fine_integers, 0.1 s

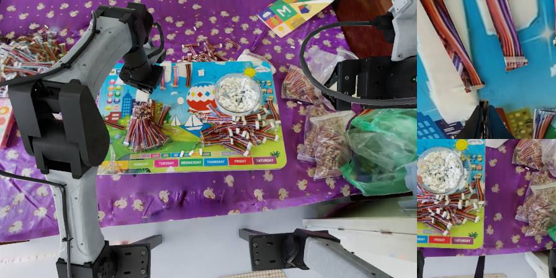R 278 -274 301, 46 2 -89, 1 -100 -1, 98. L 463 132 33, 2 -1 -100, -35 -94 0, 6. Camera 91 -6 612, 33 -5 -94, -6 -100 3
27816,-27449,30096,-30359,-97,-7472,9820,46263,13170,3309,30826,-5605,301,560

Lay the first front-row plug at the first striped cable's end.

27811,-27434,30110,-30355,-105,-7477,9820,46434,13076,2533,30749,-5978,288,168
